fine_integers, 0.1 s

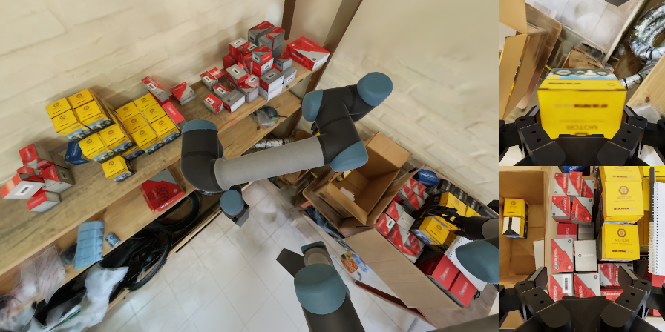R 427 -376 459, 34 -5 -94, -14 -99 0, 85. L 435 137 498, 18 7 -98, -34 94 0, 79. Camera -56 142 1049, 30 25 -92, 65 -76 1
42652,-37601,45921,30599,-2175,5425,8498,43500,13652,49797,-5150,29108,501,7886

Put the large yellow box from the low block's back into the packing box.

42655,-37600,45936,30591,-2172,5440,8499,46661,5883,48253,-3627,29320,351,7900
